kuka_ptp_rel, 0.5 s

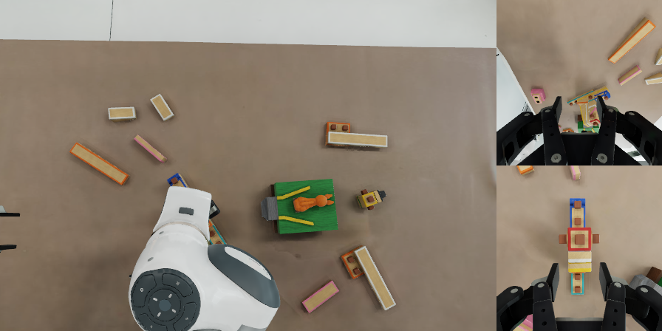R joints 30 13 22 -101 -16 126 26, 447 113 201, 25 12 -96, 56 -83 4, 48. L joints 4 -23 7 -127 -23 97 -70, 420 413 274, 0 -44 -90, 100 -1 0, 53. Camera 452 1 864, 15 -2 -99, 0 -100 2

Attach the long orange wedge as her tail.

R: PTP_REL {A1 0.10, A2 -0.91, A3 -0.12, A4 1.04, A5 1.00, A6 -2.09, A7 -0.54}
R: GRIP(47.3)
L: PTP_REL {A1 -1.66, A2 8.08, A3 -2.37, A4 4.59, A5 4.27, A6 6.21, A7 4.62}
L: GRIP(52.9)
